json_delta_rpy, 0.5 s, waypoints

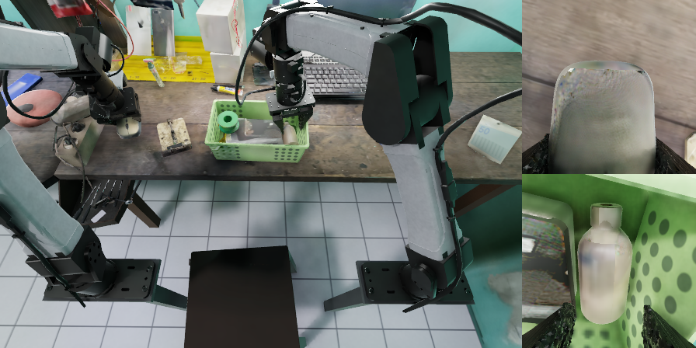R 350 -79 70, -9 -13 -99, 16 -98 12, 45. L 400 360 41, 26 9 -96, 28 -96 -2, 56. Camera -79 -7 551, 52 1 -86, 1 -100 0

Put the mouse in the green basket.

{"right": {"position": {"x": 2.1, "y": -19.9, "z": 79.5}, "rotation": {"roll": 5.4, "pitch": -10.0, "yaw": -0.8}}, "left": {"position": {"x": -2.4, "y": -84.5, "z": 93.4}, "rotation": {"roll": -0.8, "pitch": -2.8, "yaw": -5.8}, "grip": 0.16}}
